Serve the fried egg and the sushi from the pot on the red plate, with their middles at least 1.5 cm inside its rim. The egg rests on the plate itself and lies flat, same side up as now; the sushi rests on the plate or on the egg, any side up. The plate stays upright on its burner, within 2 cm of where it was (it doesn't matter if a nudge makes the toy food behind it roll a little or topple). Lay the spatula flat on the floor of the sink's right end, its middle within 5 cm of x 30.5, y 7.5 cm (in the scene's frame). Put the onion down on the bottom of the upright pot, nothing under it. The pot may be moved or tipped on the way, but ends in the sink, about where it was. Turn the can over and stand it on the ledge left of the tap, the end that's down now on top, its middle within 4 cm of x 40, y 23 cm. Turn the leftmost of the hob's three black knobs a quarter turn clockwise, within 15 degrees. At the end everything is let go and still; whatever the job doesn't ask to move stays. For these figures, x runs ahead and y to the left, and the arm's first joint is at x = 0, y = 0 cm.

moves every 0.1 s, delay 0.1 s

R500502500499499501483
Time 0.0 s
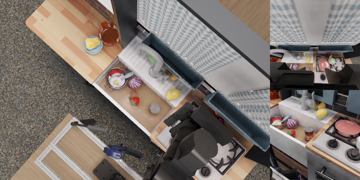C585 R541660238551568553573500431073

R499504500499497501483
R497509500497493502492
R496514501495489504508
R493522501492484506500
R490529502489480508500
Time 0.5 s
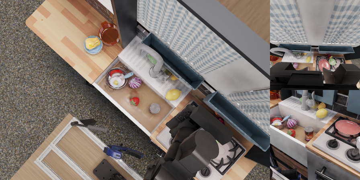C585 R541660239548568556576499435057

R487536502486477509500
R485538501485475509500
R483538501484473509500
R482536500484472508500
R482535500484472507500
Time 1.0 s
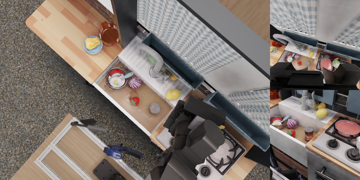C585 R538670241528578556591498458056

R481535499484472507500
R481535499484473506500
R481535500484472505500
R481535499483472504500
R482534498483473503500
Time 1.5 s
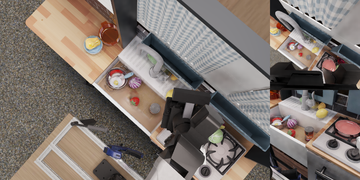C585 R534680242508587548599497488056

R483533497483473502500
R484533497483473501500
R486533496483474500500
R487533495483474499500
R488533494483474497500
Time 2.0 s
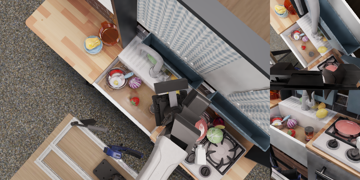C585 R529690244495594533598498520056

R489533494483474496500
R489536493483474495500
R489539491482475495500
R489544491482475494500
R491546494483475493500
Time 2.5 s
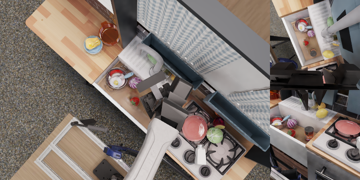C585 R525699245493598518586497550056

R493546496486477492500
R496542497488480492500
R498536498491484492500
R500527498493488494500
R500525497494490495500
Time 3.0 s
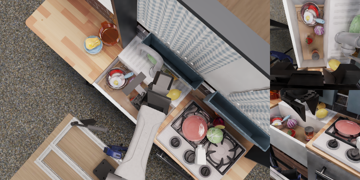C585 R522711246499600505571497571056

R500524496494492496500
R498525494493492497500
R497525493492493498500
R496524493493493498500
R496523493493493498500
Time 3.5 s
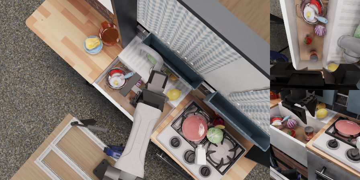C585 R522715248504600505564494576056

R496523492493493498500
R496521491493495499500
R497518490493496500500
R497515489493497500500
R496514489494498500500
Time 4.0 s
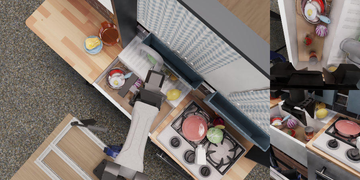C585 R522718249507600504560493579056

R496514489493498501500
R495514489493498501500
R496512490494498501500
R497508491496499501500
R499503495
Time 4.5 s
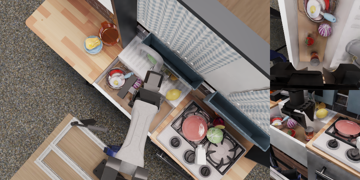C585 R521721247506600500559496581056

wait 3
R500502500
R500506500
R500514501
R501519501
R501518503
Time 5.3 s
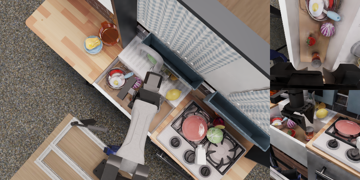C585 R521723246506600498559499581056

R502515505
R503511507503500499500
R502511507503500499500
R501513504
R499514501
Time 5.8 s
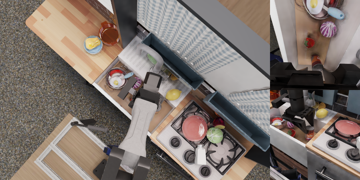C585 R522728247508600499558496581056

R497516498
R495518495498501503500
R493516492497501504500
R491515488496501505500
R492510489496501504500
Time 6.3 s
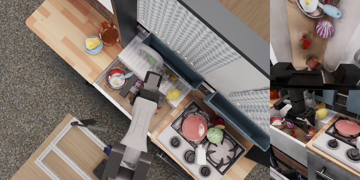C585 R524730249510599501558493581057

R492508492497501504500
R492508492497501504500
R492508492497501504500
R493508492497501504500
R493508492497501504500
R493507492497501504500
R493507492497501504500
R493507492497501504500
R493507492497501504500
R493507492497501504500
R493507492497501504500
R493507492497501504500
R493507492497501504500
R492506492497501504500
R492505491497501504500
R491503489497501504500
R490500487498501504500
R489497486498501504500
R488495485497501504500
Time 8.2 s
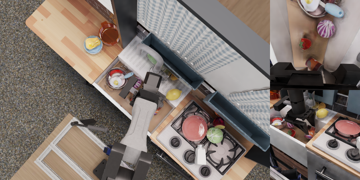C585 R523731249511599502558492581057

R488492484497501504500
R488490485497501504500
R490489486497500503500
R493488490
R496488495
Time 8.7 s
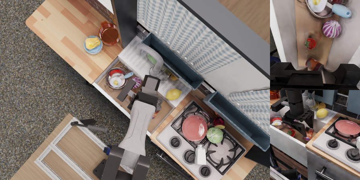C585 R521730245507600499558497581057

R498488498
R500488501
R501488502
R502488503
R502488504503501499500
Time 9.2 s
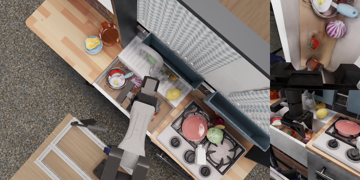C585 R519730243505600496558500581057

R503488505503501498500
R504489509504500497500
R505491510505500497500
R505494510504500498500
R504496508503500498500
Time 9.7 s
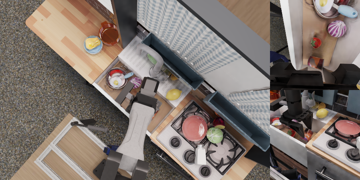C585 R518728241505600496559500581057

R504498508
R504498507
R503498506
R502499503
hold
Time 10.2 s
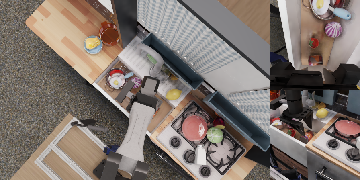C585 R519728243506600498559498581057

hold
hold
R502500502501502501500
R504500503502505502500
R503499503504510504500
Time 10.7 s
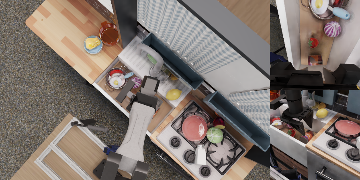C585 R520727244507600499559497581057

R500500501506514507500
R498501498507518509500
R497500498509521511500
R495499499511522511500
R494499498513523511500
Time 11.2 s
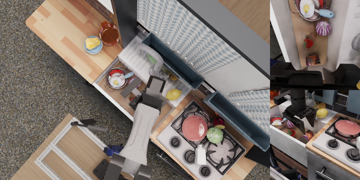C585 R521726245502600506573494569057

R493500496513523510500
R492502495512524510500
R492502497512524510500
R493502499513524509500
R494502499514524508500
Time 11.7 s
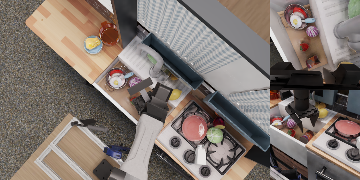C585 R520725245499597522589491544057

R495501499514524507500
R495501500515524506500
R496502501515524505500
R496503501514524504500
R497504502514524504500
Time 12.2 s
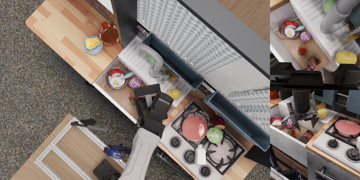C585 R518724244504592539598490515057

R499505501513525503500
R500505500513526501500
R501505500512526500500
R502504500512527499500
R502504501512526498500
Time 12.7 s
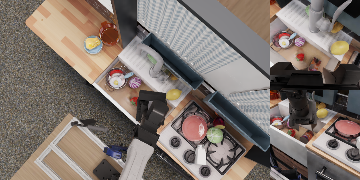C585 R517725244516585549598491484057

R502504500512526497500
R502504499512527497500
R503503498512527496500
R503503497511526496500
R503502495510525495500
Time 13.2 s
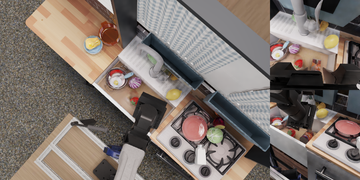C585 R516727244536577552588490454057

R503502493508521496500
R503502492506517497500
R504502492503511498500
R503503492502507499500
R501504492500504500500
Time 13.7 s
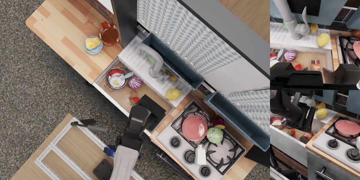C585 R517726244550570550577491437057

R499506492
R499506492
R498506493
R499504495
R499502498
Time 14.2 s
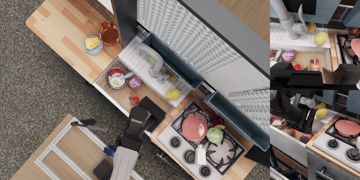C585 R517727243552570549575491434057

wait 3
R502504501
R504507501500501500500
R506515503
R506522503499502501500
R505522503
